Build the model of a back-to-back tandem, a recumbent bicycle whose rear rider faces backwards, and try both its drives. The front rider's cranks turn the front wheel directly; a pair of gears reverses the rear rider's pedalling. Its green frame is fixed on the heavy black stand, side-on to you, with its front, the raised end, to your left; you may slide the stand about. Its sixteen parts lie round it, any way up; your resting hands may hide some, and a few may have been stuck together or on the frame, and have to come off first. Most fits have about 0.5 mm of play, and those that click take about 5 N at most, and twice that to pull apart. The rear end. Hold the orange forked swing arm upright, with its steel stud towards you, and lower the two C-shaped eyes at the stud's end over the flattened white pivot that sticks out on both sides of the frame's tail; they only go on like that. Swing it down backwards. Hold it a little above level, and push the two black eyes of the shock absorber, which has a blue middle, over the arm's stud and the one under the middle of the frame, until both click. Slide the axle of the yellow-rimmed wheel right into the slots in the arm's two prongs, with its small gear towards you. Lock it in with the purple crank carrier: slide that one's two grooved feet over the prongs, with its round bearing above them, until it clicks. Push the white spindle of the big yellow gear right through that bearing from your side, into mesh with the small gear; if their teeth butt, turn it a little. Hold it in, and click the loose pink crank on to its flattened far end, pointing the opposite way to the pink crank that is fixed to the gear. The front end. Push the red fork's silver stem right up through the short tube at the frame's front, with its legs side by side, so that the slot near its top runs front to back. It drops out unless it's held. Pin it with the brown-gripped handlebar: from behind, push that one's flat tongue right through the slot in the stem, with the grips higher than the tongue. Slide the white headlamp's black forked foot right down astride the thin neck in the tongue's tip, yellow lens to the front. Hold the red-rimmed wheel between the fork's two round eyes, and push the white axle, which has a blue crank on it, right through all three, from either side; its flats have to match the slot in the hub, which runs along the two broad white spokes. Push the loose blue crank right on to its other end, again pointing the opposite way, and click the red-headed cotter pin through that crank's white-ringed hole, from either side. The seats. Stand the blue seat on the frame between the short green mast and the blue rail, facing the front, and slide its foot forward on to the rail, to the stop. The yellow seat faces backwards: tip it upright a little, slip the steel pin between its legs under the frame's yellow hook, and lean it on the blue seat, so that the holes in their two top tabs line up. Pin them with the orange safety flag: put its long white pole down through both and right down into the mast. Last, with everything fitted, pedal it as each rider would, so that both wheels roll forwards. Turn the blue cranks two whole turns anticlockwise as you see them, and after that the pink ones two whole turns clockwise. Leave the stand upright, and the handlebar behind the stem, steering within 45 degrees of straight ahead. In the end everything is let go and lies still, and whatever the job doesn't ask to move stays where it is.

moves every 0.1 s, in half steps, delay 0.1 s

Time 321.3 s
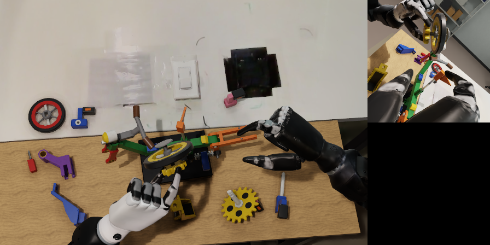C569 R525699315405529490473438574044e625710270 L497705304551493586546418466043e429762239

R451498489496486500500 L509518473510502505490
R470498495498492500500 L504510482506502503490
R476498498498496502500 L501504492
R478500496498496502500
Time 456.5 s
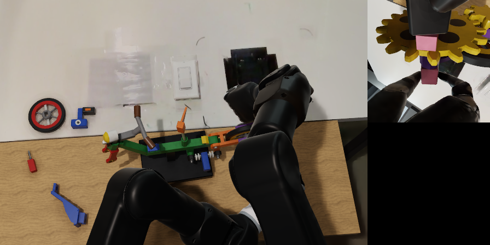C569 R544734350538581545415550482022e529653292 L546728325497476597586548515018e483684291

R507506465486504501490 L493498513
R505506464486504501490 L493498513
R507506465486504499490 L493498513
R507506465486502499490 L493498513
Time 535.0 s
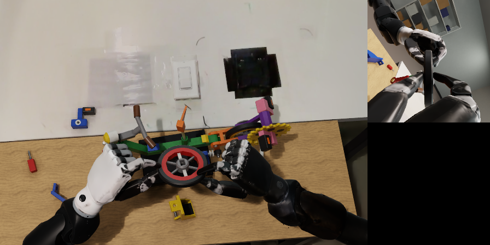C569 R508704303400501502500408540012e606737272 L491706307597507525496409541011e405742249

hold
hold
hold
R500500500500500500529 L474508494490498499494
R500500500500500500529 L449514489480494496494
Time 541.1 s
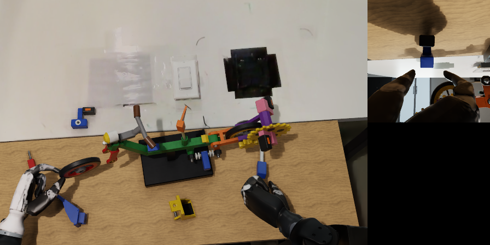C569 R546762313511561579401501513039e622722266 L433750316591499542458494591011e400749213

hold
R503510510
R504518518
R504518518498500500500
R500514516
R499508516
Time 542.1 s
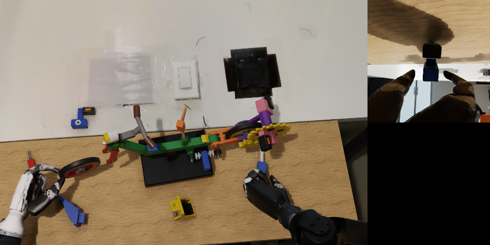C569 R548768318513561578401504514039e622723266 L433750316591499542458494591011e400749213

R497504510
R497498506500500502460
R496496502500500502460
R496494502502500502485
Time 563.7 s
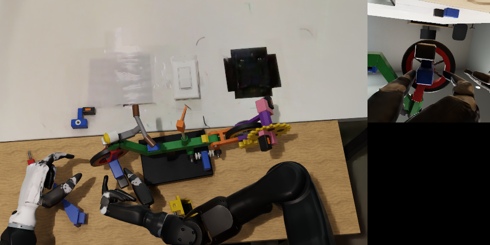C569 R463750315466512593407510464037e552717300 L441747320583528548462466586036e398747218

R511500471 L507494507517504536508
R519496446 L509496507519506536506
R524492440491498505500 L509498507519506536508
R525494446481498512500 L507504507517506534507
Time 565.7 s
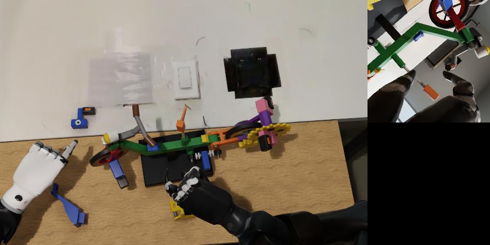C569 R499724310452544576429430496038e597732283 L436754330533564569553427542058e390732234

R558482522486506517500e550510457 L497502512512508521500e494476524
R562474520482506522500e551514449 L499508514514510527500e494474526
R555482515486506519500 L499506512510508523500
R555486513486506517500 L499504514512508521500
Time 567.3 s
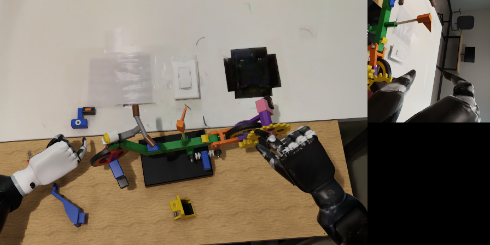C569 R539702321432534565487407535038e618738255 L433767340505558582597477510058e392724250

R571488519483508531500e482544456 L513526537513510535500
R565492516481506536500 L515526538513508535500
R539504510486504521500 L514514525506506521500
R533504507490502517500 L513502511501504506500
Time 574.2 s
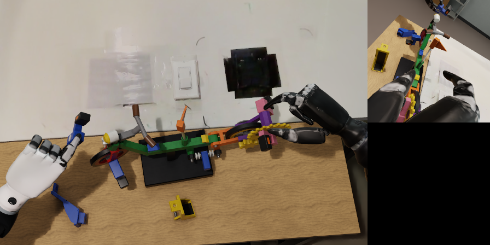C569 R541702330408538496476453585038e610734270 L449712322549533580549413505039e385721235

R472498501478480496500 L541460474495514471490
R478496502484484497500 L534468479498512480490
R476492500484484497500 L544478480498514480490
R470496497476480496500 L556478479497516472490
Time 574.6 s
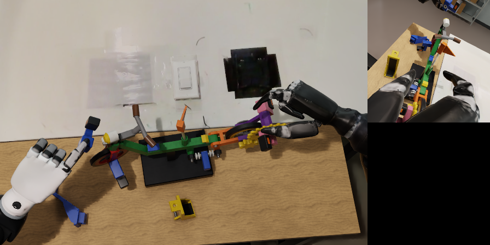C569 R537703331411539478464467587038e608729277 L456705317562526574535406504039e387725236

R476496498484484497500 L546484484498514478490
R474492498484484499500 L549494489498514480490
R468496495476480498500 L562498486498516474490
R474496498482486498500e492470525 L551500487498514478490
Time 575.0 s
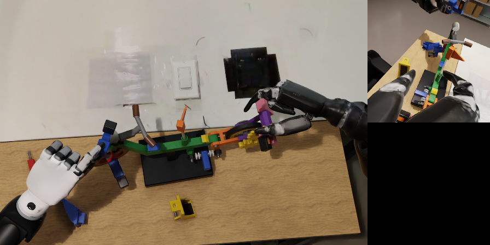C569 R532705330415537462454483587038e605725282 L466703315572516567520402503039e392732239

R472492495484486499500e494466526 L553502487498514476490
R471498493478482494500 L562504486499516472490
R476494496482486496500 L551504489498512478490
R469490491482484498500 L555506487496512476490e563556510
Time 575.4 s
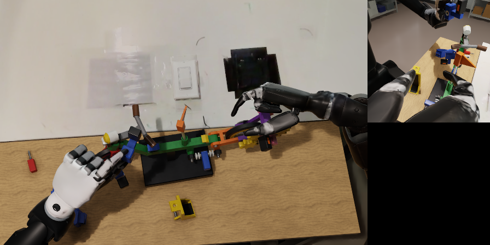C569 R528705330420533450446495584038e603720287 L478703311581504559504400502039e402741244

R461494484476480496500e481464530 L562506486497512470490e577564509
R467494489482484496500e490462523 L551506487498510476490
R465492485484484495500 L554506485496510476490
R458488480478480496500 L562504482497512470490
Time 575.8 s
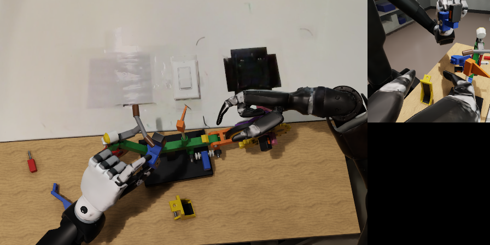C569 R522707327427526438437509577038e600716291 L487704309584493554489401503039e413750246

R464488481484482499500 L548504484496510476490
R458492472486480499500e480468522 L544504484496508478490
R459494468484480497500e484462521 L540500486496506478490
R462494474489482493500 L539500488496504478490
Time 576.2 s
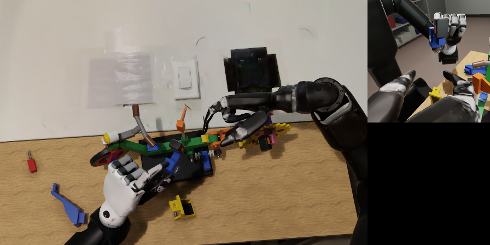C569 R514706322436518426429521567038e595713294 L496704306585479549474404505039e424756246

R477488484494490499500 L527500490497504488490
R480488482494490499500 L510502497496502496490
R480494478494488499500e495472510 Le511508491
R480494478494488499500e497466512 L498502502e509508491
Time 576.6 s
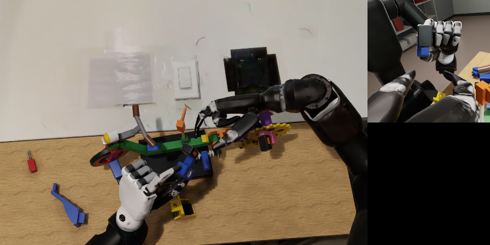C569 R510706319440515421425526561038e593709297 L501704305584474547467406507039e431759246

R485494487498492498500 L496502502
R489490489498494500500
R487492487498492500500
R487492485498492500500e495474508
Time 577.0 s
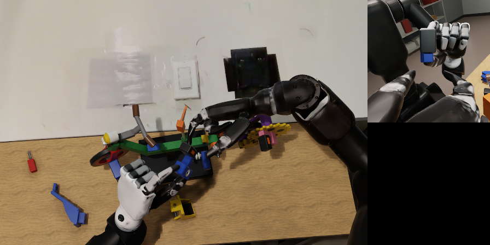C569 R508706317444513418423529557039e592706298 L500704305584474548467406508039e431760245

R485494485496492500500e495470508
R491494489
R496490496
R498490496
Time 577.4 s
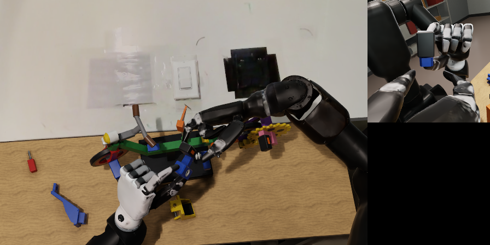C569 R506706315447511416421531553039e591703299 L500704305584474548466406508039e431760245

R498492496
R498492496
R498492496
R498494496
R498498498
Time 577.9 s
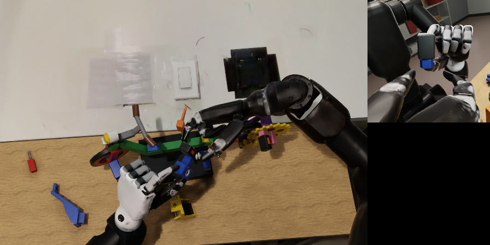C569 R506706315447511416421531553039e591702299 L500704305584474548466406508039e431760245

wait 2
R491500485502494500500
R486500475502490500500
R485502472502490500500
R486502475502494500500
R488504479e506482501
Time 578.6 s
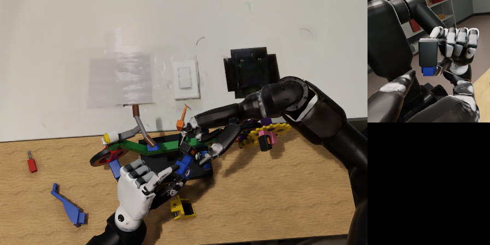C569 R504705310452512413418529549039e590702300 L500704305584474548466406508039e431760245

R491506485e508480501
R495506486
R495500487
R493500485
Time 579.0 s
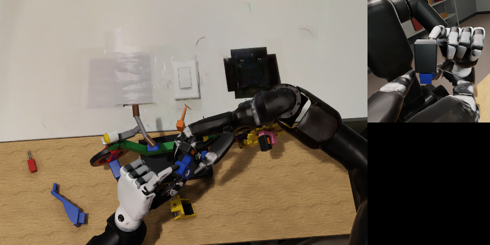C569 R501706307453512413418530549039e591700300 L500704305584474548466406508039e431760245

R495502489
R498504496500500498460
R500504500500500498460e504490500
R500504500498502498485e504490500
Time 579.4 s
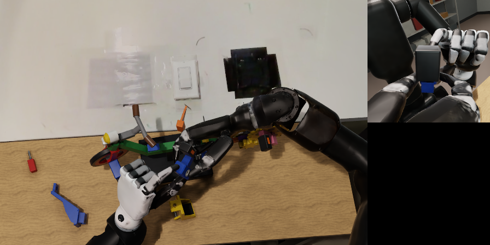C569 R501706306453513413417529548021e591700300 L500704305584474548466406508039e431760245

R500500502500502498485
R502500502500500500485
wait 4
L500500500500500500529
L498500500500500500529
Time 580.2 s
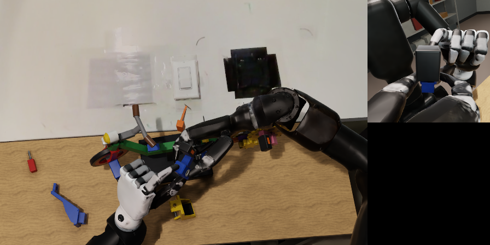C569 R501706306453513413418529549021e591699300 L500704305584474548466406508039e432760245

L498500502500500500520
L500500502500500500505
hold
hold
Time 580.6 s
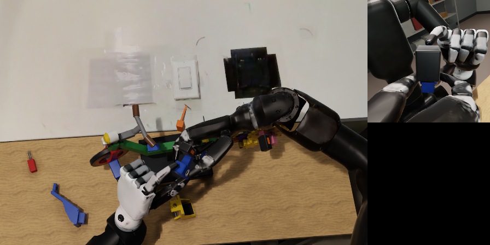C569 R501706306453513413418529549021e591699300 L500704305584474548466406508056e431760244

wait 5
L477508488
L456514476
L450514473505494507500
L454512478509490515500
R500504500499512508490 L466506481514490523500
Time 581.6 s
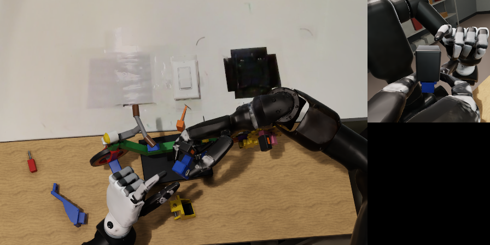C569 R501706306453513413418529549021e592700299 L493706301584476549470405504056e424759240

R500508502498522518490 L475502486519488528500
R503516492494526518490e547530472 L481498488521486528500e465484491
R503522488491530513490e549530468 L483498488521486528500e469484491
R507518489495516506490 L487496489522488526496
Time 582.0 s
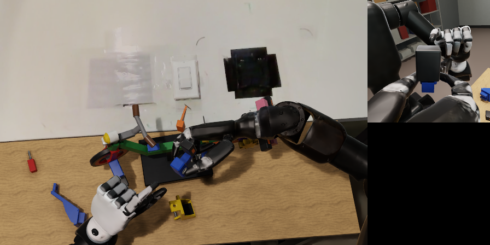C569 R499706306436505423425520563021e597703297 L490706297583484553489401488056e416756238

R509514491 L489498489521488528500
R502508496 L493496491521488528500
R502506498 L495494493524488526500
R502504498 L498490496524488526500
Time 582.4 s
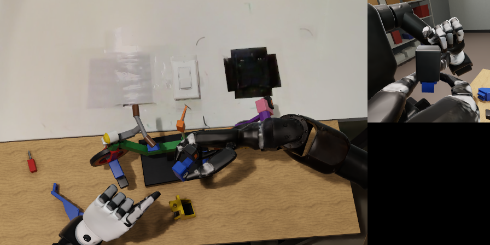C569 R500708305435504424426521564021e600705295 L489707295581492558510404473056e410752238

L500490496524488526500
L500488496526488525494
Re502490502 L502488496526488525494
Re502488502 L504488498526490525500
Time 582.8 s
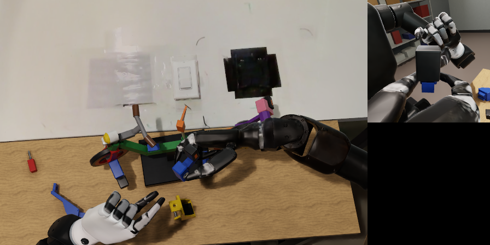C569 R500708305435503424426521564021e600705295 L490706294577497563530414459054e406747240

L504488498526490525500
R498494502 L504490498526490525500
R498496500 L502490498528492527500
L500490500528492527500
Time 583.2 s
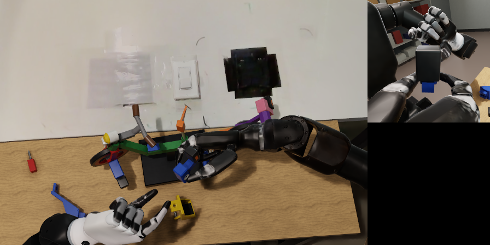C569 R500709305435504424426522564021e600704295 L491705293574498567545427449053e403743242

L500492500526492527500
L500494502526492525500
L502494504528492525500
L503494508528492525500
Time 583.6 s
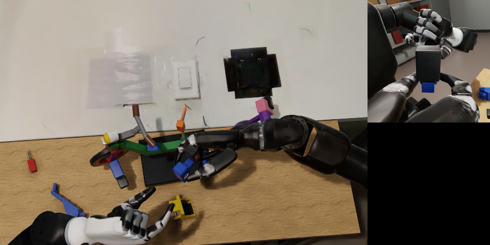C569 R500708305435504424426521564021e600704295 L491705294570499572562449439053e399737246

L505494511528494525500
L507494513522496518500
L507492513519496514500
L509496513517496512500
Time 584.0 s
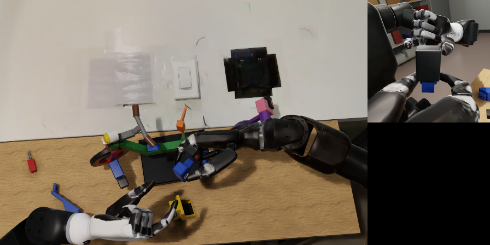C569 R500708305435504424426521564021e600704295 L492704296567496574570469435053e398732250

L509498511515498511500
L507498507507500507500
L504498504
hold
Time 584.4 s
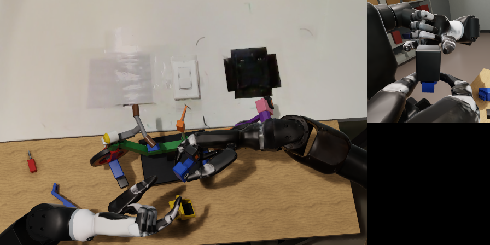C569 R500708305435504424426521564021e600704295 L493704297566494575572476434053e398731252

hold
hold
L511500515
L518498524
L522496524
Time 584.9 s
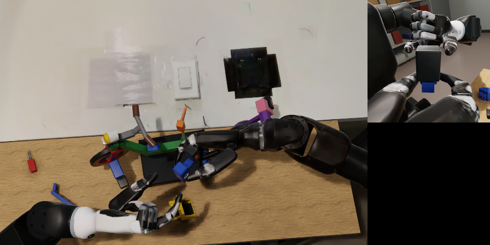C569 R500708305435504424426521564021e600704295 L494704299566495575572477435053e398730253

L515496513
L513498511
L513498511
L513498511e504488516
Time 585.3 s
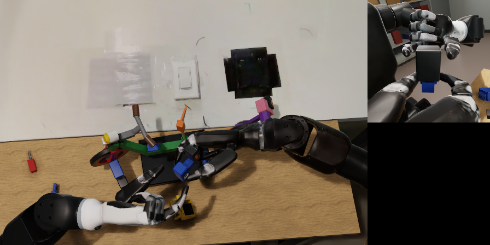C569 R500708305435504424426521564021e600704295 L497703303566495575572477435053e401730257

L509498509e499486512
L507496509
L509496511
L509496513
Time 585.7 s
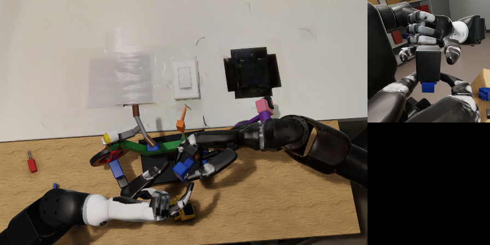C569 R500708305435504424426521564021e600704295 L499704304566496575572478435053e402729260

L509496509
L506498505500500498460
L504498500500500498460
L502498500500500498479
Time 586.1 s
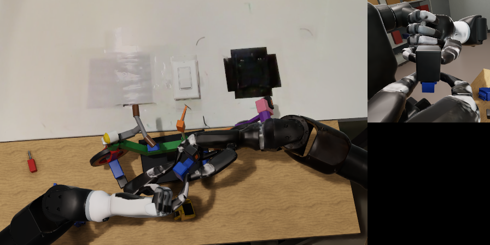C569 R500708305435504424426521564021e600704295 L500704305566495575572477435023e403729261

L502498500500500498485
L500498500500500498485
L500498500500500498485
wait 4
R500500500500500500529 L492490499489498489490
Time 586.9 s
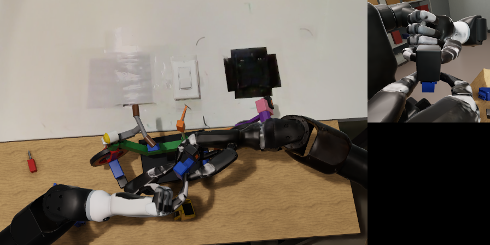C569 R500708305435504424426521564021e600704295 L500704306566495575572477435021e404730260

R500500500500500500529 L482482500478498478490
R500502500500500500516 L472480503474498473490
R500502500500500500505 L468486503474498475490
L465490505474496475490
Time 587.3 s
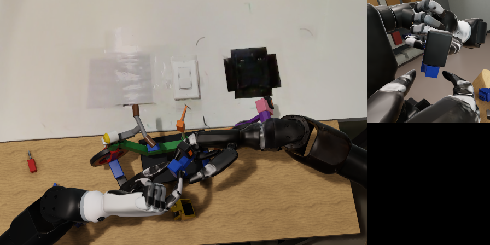C569 R500708305435503424426521564037e600704295 L496699306565496576566455440021e403732257

L463492505474496475490
R518500522 L461496504472498475490
R536498542 L461498504472498477490
R538500546511504495500 L459500504474496477490
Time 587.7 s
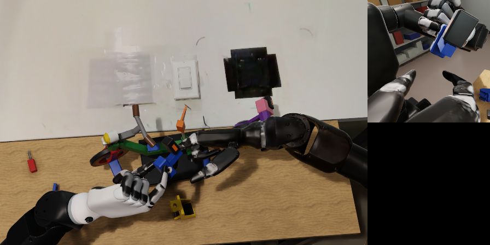C569 R503708308436503423425521563037e601703294 L490697307565499576556433452021e402736252

R536498540521508492500 L457500504474496477490
R528494523531504489500 L455504504472496477490
R523494512535504487500 L456506502472498477490
R516492505537500489500 L454508502474498477490
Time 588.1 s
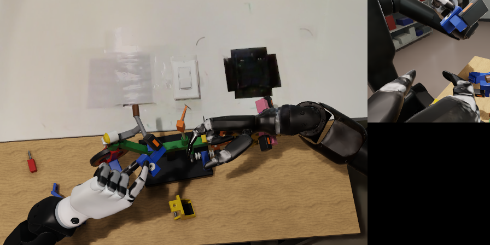C569 R509709313435522428429514569037e603698294 L482696308564502577543416467021e401739246

R510494501537498489500 L452510501474496477490
R504496498537496489505 L452512501472496477490
R501498494537494489505 L454514500472496477490
R495500491537492489500 L454516500472496477490
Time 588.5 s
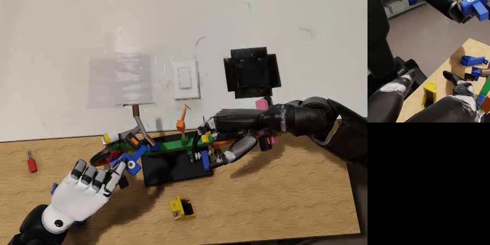C569 R510709313438543434428502569039e605693293 L474697308563505577529406483021e400742239

R491502491537492487500 L454516500472498477490
R487504489535490489500 L452516500474496477490
R485504489535488489500 L452516501474496479490
R483508488535486489500 L453514504472496479490
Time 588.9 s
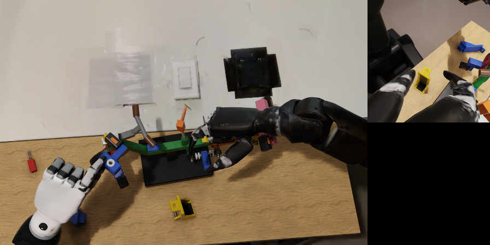C569 R509711311446564445424491564039e604689294 L465699309563509577511401502021e398744232

R481510486535486489500 L453512506472494479490e503514466
R477512486533484491500 L455506512472494479490e508516475
R475514484533484491500 L454500518472494479490
R475518486533484491500 L456496520474494479490
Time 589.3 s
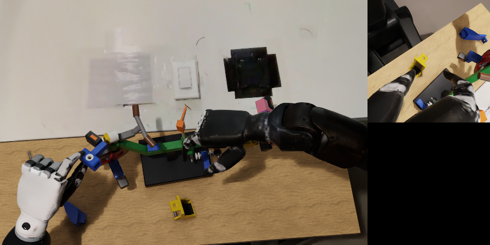C569 R505714310458582460416481551039e601686296 L454702313562517577493404527021e398745226

R473518483533482491500 L456494520474494479490
R471520487533484491500 L457498512474498479490e505506492
R469520485533484491500 L459500504476500480490e505508486
R469522483531482491500 L458504494478502478490
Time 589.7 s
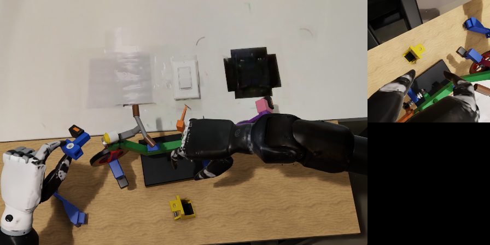C569 R501719308468592478410477536039e596684299 L445702316563522574478413545021e398745225

R469522483531480491500 L465512487476506476490
R467526485533482491500 L475510490485504489490
R465526485533482493500 L489502493
R463528483531480493505 L498498496e514514499
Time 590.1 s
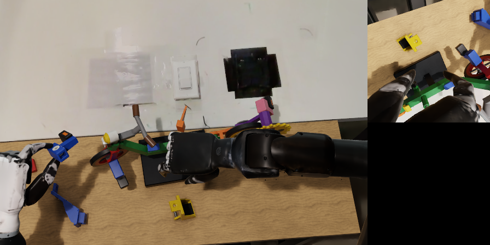C569 R495724306475597497405476519039e589684301 L441704315568523570470422555021e398746222

R463528483531480493505 Le518518502
R461530482531480493500 L500496498
R461532482533480493500
R461534482533482493500
